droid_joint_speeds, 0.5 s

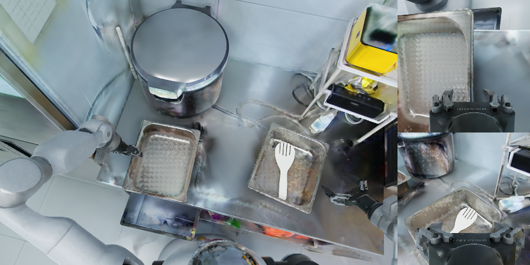R joints -144 48 110 121 54 -32 -50, 293 -458 817, 72 32 -62, 38 -92 -3, 102. L joints 119 44 -44 -96 47 -39 -5, 461 289 651, 4 -26 -97, 24 94 -24, 64. Camera 65 41 1821, 39 -2 -92, -3 -100 1

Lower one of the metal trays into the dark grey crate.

[0.00, 0.00, 0.00, 0.00, 0.00, 0.00, 0.00, 0.00, 0.07, 0.23, 0.15, 0.13, -0.06, 0.05, -0.27, 0.37]
